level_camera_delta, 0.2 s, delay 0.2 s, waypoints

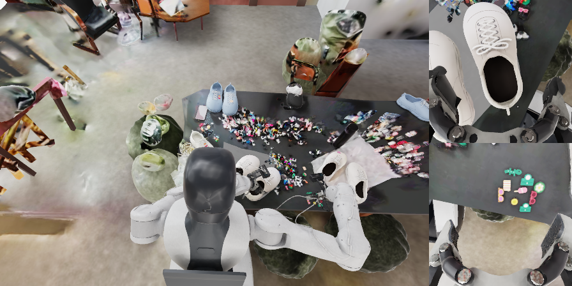R 589 1244 375, -5 97 25, 98 0 20, 120. L 264 1212 443, 65 71 28, 41 0 -91, 120. Camera 1364, 0 86 51, 100 0 0

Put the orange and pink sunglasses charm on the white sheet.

done
